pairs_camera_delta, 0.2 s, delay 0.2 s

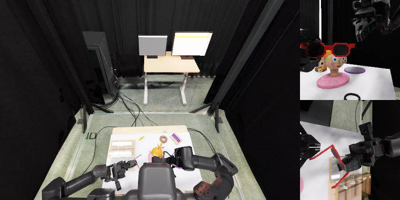R 2 499 922, -72 49 49, -3 -73 68, 0. L -114 484 994, 93 -25 26, -2 68 73, 30. Camera 1211, 2 -68 -73

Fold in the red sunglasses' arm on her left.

R: position x=-8 y=+12 z=+31 rotation rx=+0.0 ry=+0.0 rz=-0.1 | L: position x=+0 y=+0 z=+0 rotation rx=+0.1 ry=+0.0 rz=+0.0 grip=-11
